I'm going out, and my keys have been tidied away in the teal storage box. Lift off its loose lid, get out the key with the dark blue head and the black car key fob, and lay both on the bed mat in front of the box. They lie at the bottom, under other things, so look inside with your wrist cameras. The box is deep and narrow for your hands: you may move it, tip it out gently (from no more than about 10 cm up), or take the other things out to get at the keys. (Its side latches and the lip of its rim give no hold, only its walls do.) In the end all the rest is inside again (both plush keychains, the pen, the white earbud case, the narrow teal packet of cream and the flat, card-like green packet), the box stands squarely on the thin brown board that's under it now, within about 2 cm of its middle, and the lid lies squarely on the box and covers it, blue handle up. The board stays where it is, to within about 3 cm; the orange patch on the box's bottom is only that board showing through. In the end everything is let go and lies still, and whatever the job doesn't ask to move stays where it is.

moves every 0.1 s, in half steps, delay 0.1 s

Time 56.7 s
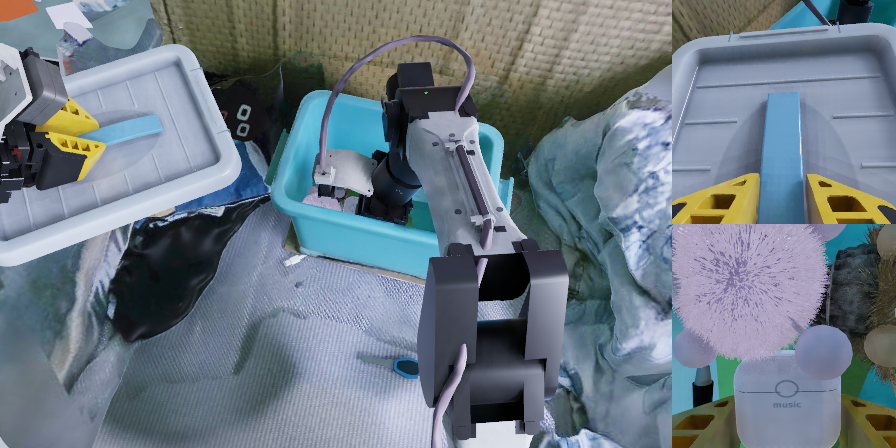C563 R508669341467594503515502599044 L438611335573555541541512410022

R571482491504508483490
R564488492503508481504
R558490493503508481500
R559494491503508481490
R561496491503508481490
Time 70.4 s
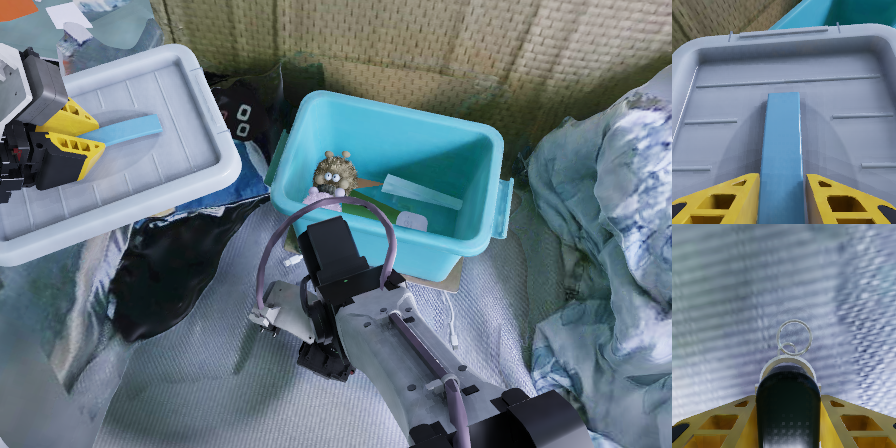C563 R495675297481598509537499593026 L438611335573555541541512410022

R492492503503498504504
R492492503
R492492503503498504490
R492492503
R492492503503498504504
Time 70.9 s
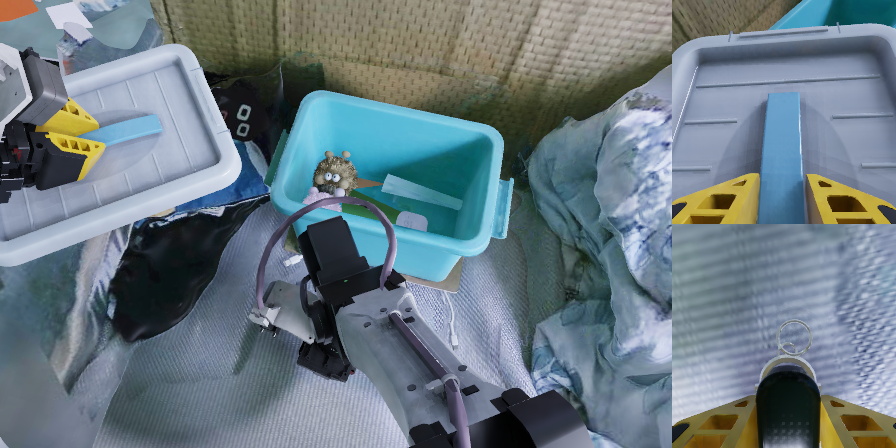C563 R495675297481598509537499593026 L438611335573555541541512410022

R492492503
R492492503503498504490
R492492503
R492492503503498504504
R492492503
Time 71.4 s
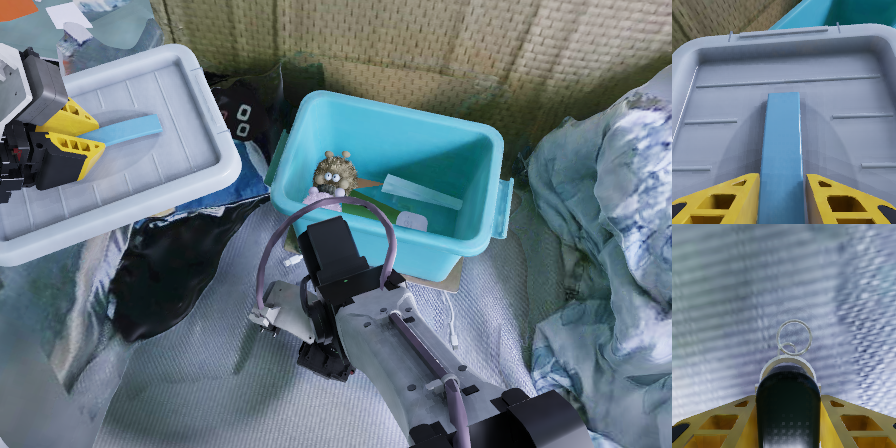C563 R495675297481598509537499593026 L438611335573555541541512410022

R492492503503498504524
R492492503503498504524
R494492501502498502515
R494492499
R494492499
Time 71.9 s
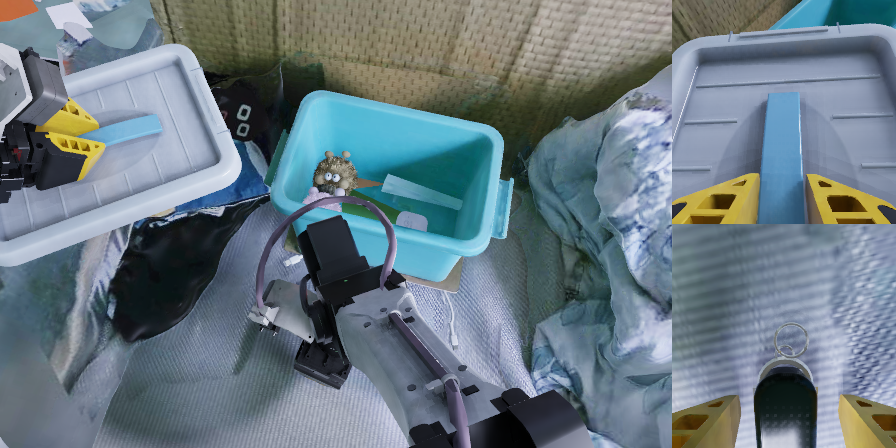C563 R494675297481598509537498593049 L438611335573555541541512410022

R496492501
R500470498
R503448495
R512422496505504503500
R518398509513506506500
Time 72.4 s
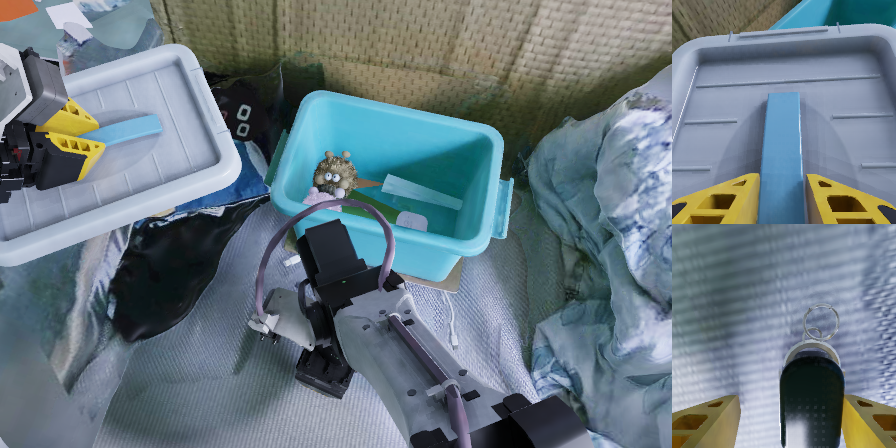C563 R495674293483598504536503593050 L438611335573555541541512410022

R515402518515508508500
R531410516515514506500 L516502502500504500490
R550422507513518504500 L531504503500508500490
R562422499511522504500 L543506504500510500490
R566426494513524504500 L567510504500516500490
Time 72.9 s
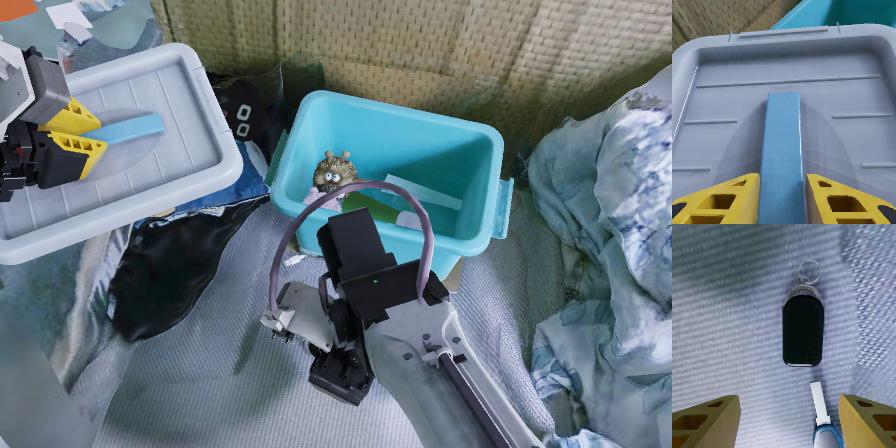C563 R501660290482598507542501591050 L439611335574555540540513409022

R569432488509524503500 L583512504498520498490
R570440479506524501500 L591508502498522498490
R571446477506524501500 L593508502500522498490
R572444479506522501500 L591510502500522498490
R571446475506522501500 L591512502498520498490
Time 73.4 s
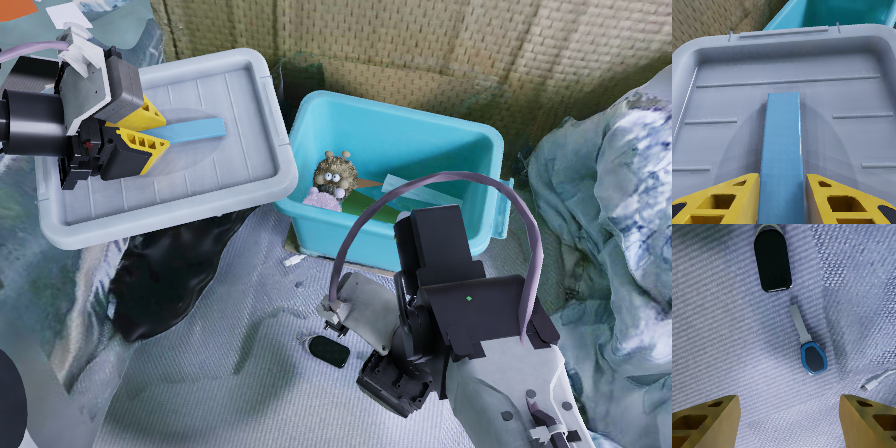C563 R515648286483598512556500583050 L456614337579554529526515404022

R549460487506514501500 L565508500498514498490
R545454491510512500500 L565512500493514497490
R551450488508512501500 L569518504493516497490
R563440486510516500500 L586520507496520499490
R544446499514510500500 L566516508498516498490
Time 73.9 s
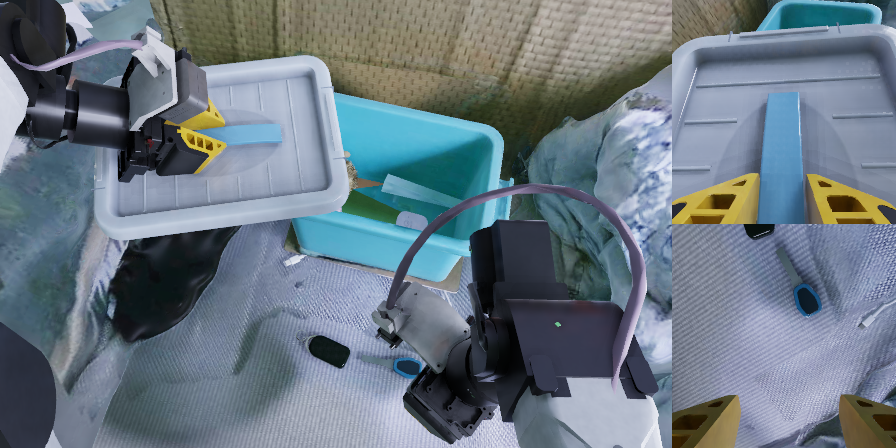C563 R526643279485598511567502574050 L471615337582554519513515402022

R535452505514506500500 L564510511498514498490
R531456501512506500500 L569506514502516498490
R536454501512508498500 L585506515502520500490
R527458504512504498500 L566506510500516498490
R518466509512502498500 L567506512500516498490
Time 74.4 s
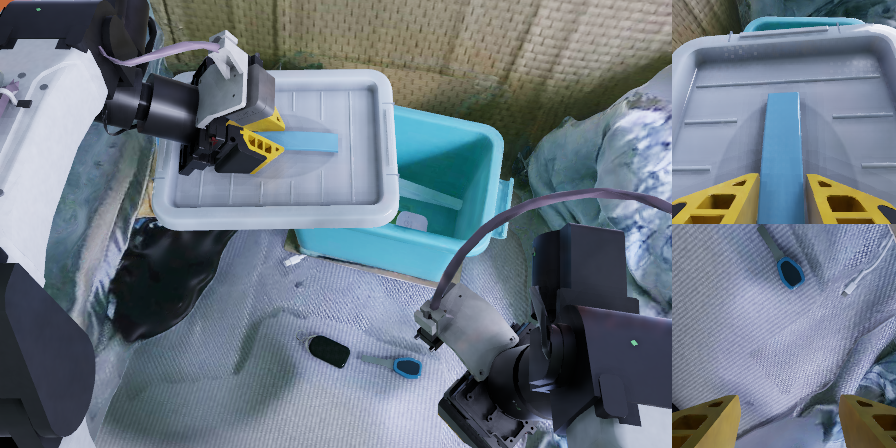C563 R533638277485598513572502570050 L485618339584554508500515401022

R509474509510500499500 L571506514502516500490
R507476509510500499500 L587508513502520498490
R507476509510500499500 L568508506500516498490
R507476509510500499500 L566508508498516500490
R507478507508500499500 L570506510500518500490
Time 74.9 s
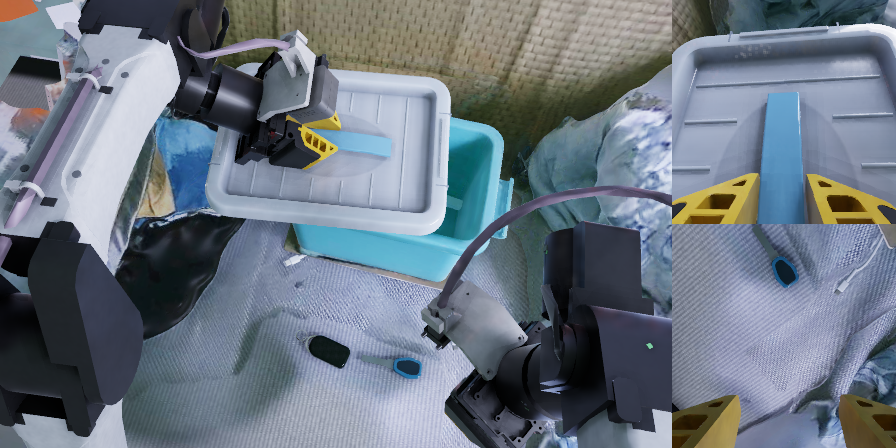C563 R534636278486598515572500569050 L499620340584554499488516402022

R505486503 L581508512502520498490
R502494502 L582518506500520500490
L567522504500518500490
L543516506502512500490
L527520506502508500490
